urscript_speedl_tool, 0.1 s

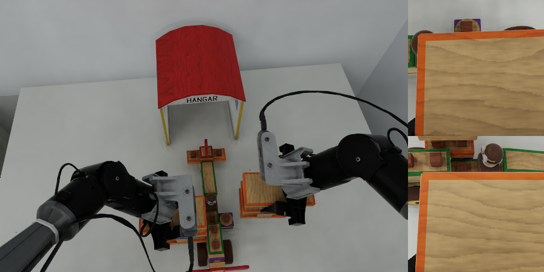R 124 593 220, -48 87 5, -1 -7 100, 63. L -45 635 184, 50 87 1, 9 -3 -100, 63. Camera 772, 0 86 51, 100 0 0

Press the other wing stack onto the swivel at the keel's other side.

speedl(in_tool([0.008, -0.022, 0.016, 0.05, 0.02, -0.08]), a=5) # right
rq_move(192) # right
speedl(in_tool([0.000, 0.000, 0.000, 0.00, 0.00, 0.00]), a=5) # left
rq_move(193) # left
